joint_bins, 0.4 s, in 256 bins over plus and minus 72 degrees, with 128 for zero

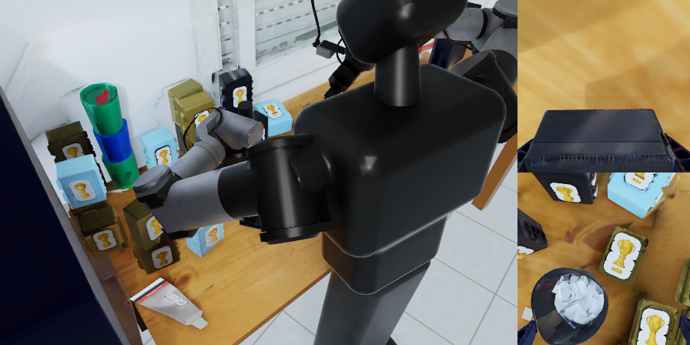R joints -56 -79 38 -130 -75 75 -51, 384 -193 258, 41 22 -88, 46 -89 0, 103. L joints -48 43 -52 -105 60 90 -18, 302 121 55, -4 -3 -100, 70 -71 0, 90. Camera -360 473 992, 59 -35 -73, -50 -86 0

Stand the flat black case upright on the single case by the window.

128 128 128 128 128 128 128 255 127 129 129 127 129 129 128 123
